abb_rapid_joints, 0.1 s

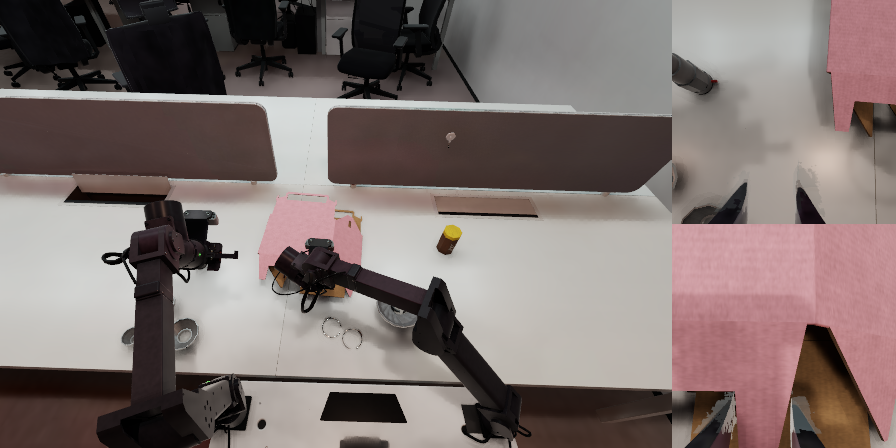R joints 62 138 127 -63 32 61, 327 121 70, 54 -4 -84, -7 -100 0, 31. L joints 21 69 76 -66 10 18, 278 370 221, 49 0 -87, 0 -100 -1, 25. Camera -100 75 817, 64 0 -77, 2 -100 2
T_ROB_R: MoveAbsJ [61.5,137.6,126.8,-62.7,31.7,61.4], vmax, fine, tool0;
T_ROB_R: g_MoveTo 30.8;
T_ROB_L: MoveAbsJ [20.6,68.9,75.8,-66.1,9.9,18.2], vmax, fine, tool0;
T_ROB_L: g_MoveTo 24.8;

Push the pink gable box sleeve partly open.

T_ROB_R: MoveAbsJ [61.6,137.5,126.5,-62.7,31.2,61.1], vmax, fine, tool0;
T_ROB_R: g_MoveTo 44.4;
T_ROB_L: g_MoveTo 24.4;
